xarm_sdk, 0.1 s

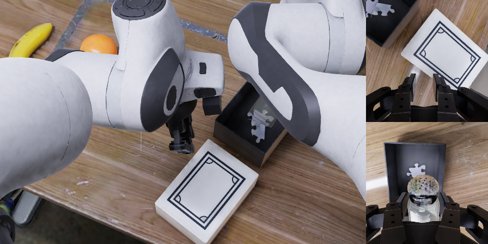R 602 30 168, -8 2 -100, -24 -97 0, 41. L 460 148 140, -7 -24 -97, -92 -37 16, 24. Camera 106 7 1046, 38 16 -91, 39 -92 0
right.set_servo_cartesian([601.7, 30.1, 168.1, -180.0, 4.9, -13.9])
right.set_gripper_position(413)
left.set_servo_cartesian([460.0, 147.8, 140.5, 170.7, -10.9, -66.5])
left.set_gripper_position(242)

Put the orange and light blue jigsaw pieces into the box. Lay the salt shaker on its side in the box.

right.set_servo_cartesian([608.8, 48.3, 127.6, -180.6, 3.6, -15.0])
right.set_gripper_position(12)
left.set_servo_cartesian([443.0, 160.3, 130.7, 174.8, -14.3, -84.4])
left.set_gripper_position(239)
